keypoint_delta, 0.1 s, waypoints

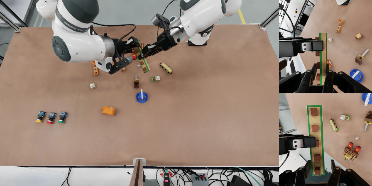R -37 512 418, 55 65 53, -73 68 -6, 53. L 1 520 371, -74 67 -10, 54 67 52, 27. Camera 928, -2 94 33, 100 2 0

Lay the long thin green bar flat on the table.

R504498498500498499510495499 L501499501485482487513517514
